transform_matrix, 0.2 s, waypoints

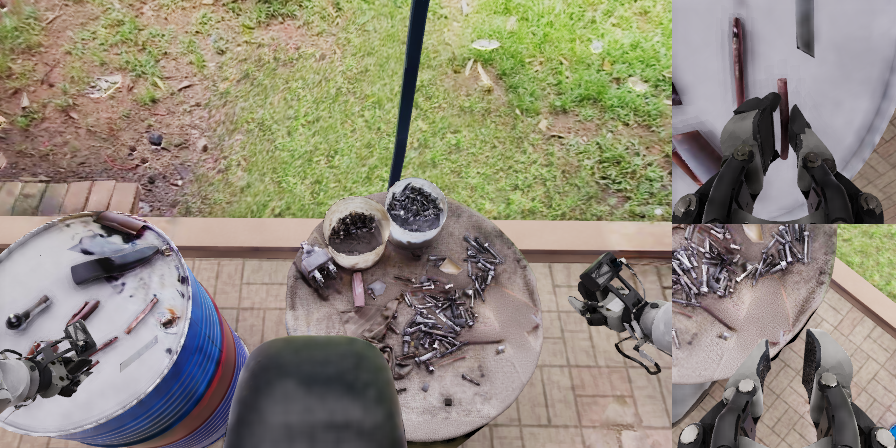R 399 -492 192, 54 45 -71, 64 -77 0, 27. L 265 516 51, 30 -25 -92, -76 -64 -8, 6. Camera 64 -34 1136, 46 2 -89, 2 -100 -1
right matrix: 0.541 0.644 0.541 0.399 0.459 -0.765 0.452 -0.492 0.705 0.004 -0.709 0.192; gripper: 0.027
left matrix: 0.571 -0.764 0.300 0.265 -0.727 -0.641 -0.248 0.516 0.382 -0.076 -0.921 0.051; gripper: 0.006

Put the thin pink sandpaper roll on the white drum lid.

right matrix: 0.541 0.644 0.541 0.399 0.458 -0.765 0.452 -0.492 0.705 0.004 -0.709 0.192; gripper: 0.028
left matrix: 0.580 -0.763 0.285 0.259 -0.725 -0.643 -0.247 0.522 0.372 -0.063 -0.926 0.019; gripper: 0.002
